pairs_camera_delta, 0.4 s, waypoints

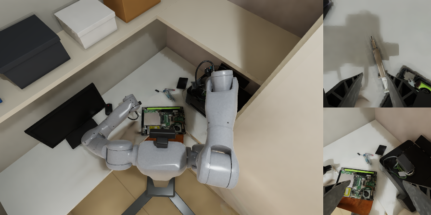R 206 -119 937, -8 -12 99, 99 -12 7, 82. L -214 20 1390, -13 18 98, 83 -52 21, 36. Camera 1317, 0 -47 -88

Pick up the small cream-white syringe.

L: position x=-1 y=-5 z=+16 rotation rx=-3.2 ry=-9.3 rz=-9.4 grip=-1
